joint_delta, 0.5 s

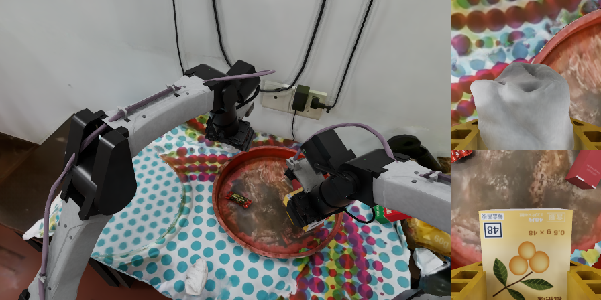R joints 27 75 46 -42 0 -1, 242 -183 93, 29 15 -94, 47 -88 0, 45. L joints -39 133 126 -64 -4 -15, 416 -17 127, 31 -14 -94, -41 -91 1, 51. Camera -97 -6 674, 66 1 -75, 1 -100 0

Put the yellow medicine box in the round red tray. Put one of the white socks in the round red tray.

R442552459590478439497 L437576537524495503496
